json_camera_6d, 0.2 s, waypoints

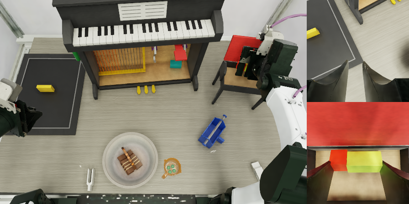R 345 -125 775, 11 -48 87, 99 13 -5, 75. L -343 28 623, 35 -49 80, 91 38 -16, 26. Camera 826, 2 -43 -90
{"right": {"position": [0.345, -0.125, 0.775], "rotation": [0.094, -0.866, -0.492, 0.990, 0.134, -0.048], "gripper": 0.075}, "left": {"position": [-0.343, 0.028, 0.623], "rotation": [0.221, -0.783, -0.581, 0.912, 0.377, -0.162], "gripper": 0.026}}

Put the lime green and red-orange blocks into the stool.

{"right": {"position": [0.344, -0.117, 0.793], "rotation": [0.098, -0.866, -0.491, 0.989, 0.138, -0.045], "gripper": 0.056}, "left": {"position": [-0.343, 0.028, 0.623], "rotation": [0.221, -0.783, -0.582, 0.912, 0.377, -0.162], "gripper": 0.026}}
